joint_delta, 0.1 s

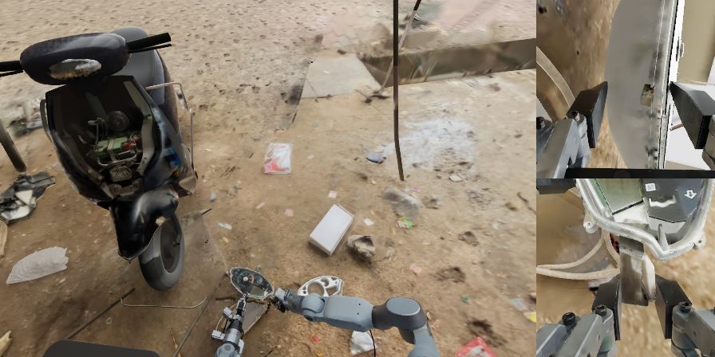R joints -6 71 -80 72 70 -15 8, 475 97 91, 33 52 -79, 85 -52 2, 24. L joints 66 -59 5 -65 -124 -4 26, 505 232 96, 93 -24 -29, 28 -7 96, 51. Camera 107 134 1439, 65 -2 -76, -3 -100 0

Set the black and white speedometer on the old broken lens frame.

R484495500541499496537476 L540519492476498497522467
